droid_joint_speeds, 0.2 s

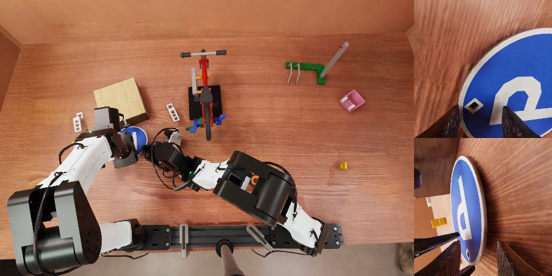R joints 62 131 65 38 0 90, 274 240 25, 43 77 -47, -22 -41 -88, 30. L joints 9 90 43 -34 -1 -96, 265 296 29, 16 4 -99, 95 27 16, 36. Camera 60 23 786, 32 2 -95, -1 -100 -2

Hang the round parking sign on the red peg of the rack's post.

[0.01, 0.06, 0.12, -0.06, 0.01, 0.00, 0.68, 0.00, 0.00, 0.00, 0.00, 0.00, 0.00, 0.61]
